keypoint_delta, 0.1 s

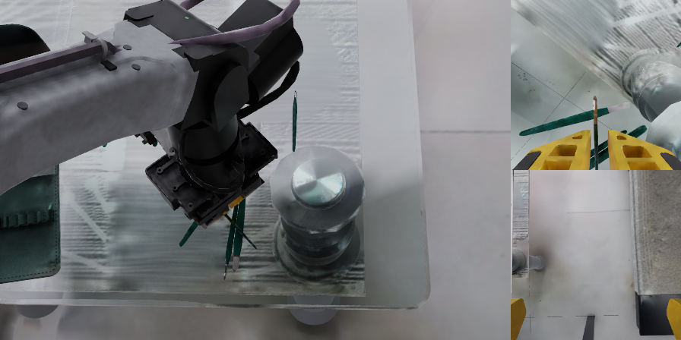R 368 391 272, 2 87 49, 100 1 -6, 94. L -72 678 303, 0 100 -1, 77 1 63, 10. Camera 696, -5 89 45, 100 6 0

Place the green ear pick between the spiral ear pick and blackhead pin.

R500500500500500500500500500 L499507500494499498501499503
